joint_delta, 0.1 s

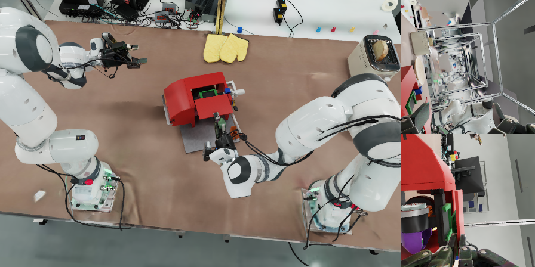R joints 63 19 28 -139 -110 89 68, 244 -4 224, 95 31 0, 1 -2 100, 4. L joints 10 8 0 -141 -89 75 67, 440 323 347, 3 -98 22, -14 21 97, 85. Camera -283 28 1110, 44 3 -90, 9 -100 1

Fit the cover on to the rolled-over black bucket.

R500511494497489498498496 L500500500500500500500501
